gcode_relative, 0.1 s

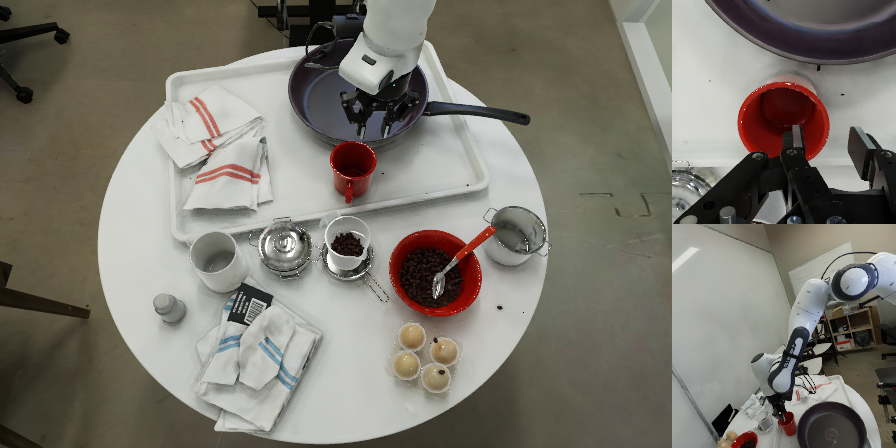R 666 85 148, 1 -7 -100, -11 99 -7, 36. Camera 1179 8 769, -46 1 -89, 1 100 1

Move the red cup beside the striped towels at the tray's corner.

G91 G1 X2.5 Y1.2 Z-1.2 A0.2 B-0.4 C0.0 S36.4
